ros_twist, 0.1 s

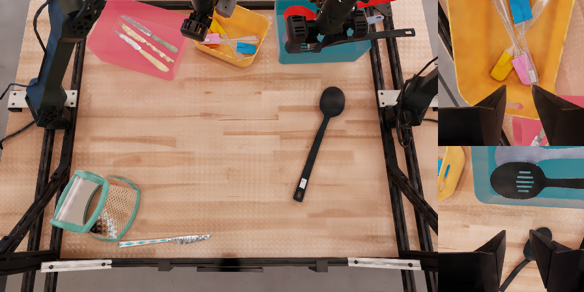R 146 -217 143, 0 2 -100, 11 -99 -2, 26. L 255 54 100, 16 -10 -98, -91 37 -18, 29. Camera -300 27 831, 27 0 -96, 0 -100 0

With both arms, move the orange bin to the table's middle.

right_twist: {linear: {x: 0.062, y: 0.133, z: -0.039}, angular: {x: 0.15, y: 0.03, z: -0.71}}
right_gripper: {position: 0.026}
left_twist: {linear: {x: 0.029, y: 0.017, z: 0.002}, angular: {x: 0.18, y: -0.21, z: -1.86}}
left_gripper: {position: 0.029}
